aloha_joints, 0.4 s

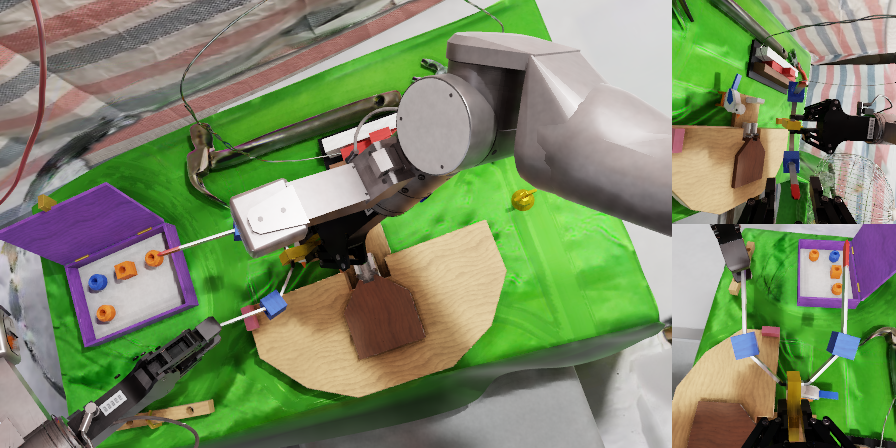R joints 47 25 -86 -61 23 0 43, 387 25 137, -7 69 -72, 99 11 0, 11. L joints 15 49 22 -100 -105 35 -2, 326 138 197, 41 -77 -50, 16 -47 87, 31. Camera 278 -105 713, 21 16 -96, -29 -93 -22
[0.269, 0.853, 0.382, -1.749, -1.828, 0.611, -0.041, 0.44, 0.827, 0.442, -1.493, -1.072, 0.409, 0.006, 0.756, 0.16]

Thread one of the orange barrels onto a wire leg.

[0.286, 1.008, 0.298, -1.790, -1.928, 0.693, 0.046, 0.45, 0.827, 0.442, -1.493, -1.072, 0.409, 0.006, 0.756, 0.00]
